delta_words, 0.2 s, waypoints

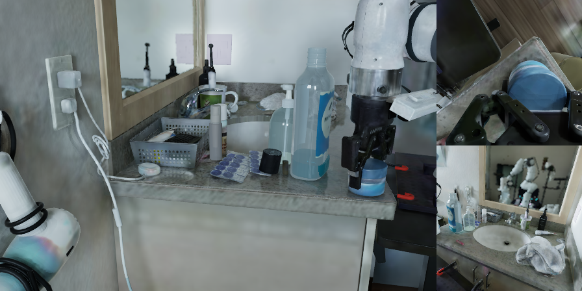R 283 294 734, 3 100 2, -76 4 -65, 69. Camera 315, 0 29 96, 100 0 0

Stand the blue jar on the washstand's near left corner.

R left 6 near 1 tipnear 1 cw 1 tipleft 1 close 39
